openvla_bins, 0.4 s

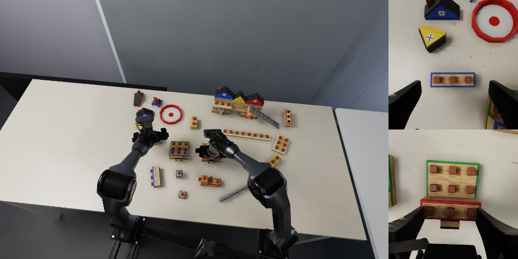R 86 120 1090, -1 32 95, 100 5 0, 77. L -205 32 1091, -11 1 99, 98 -15 11, 97. Camera 1056, 3 -51 -86

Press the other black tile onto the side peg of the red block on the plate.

128 129 130 127 128 128 172 128 128 128 128 128 128 255
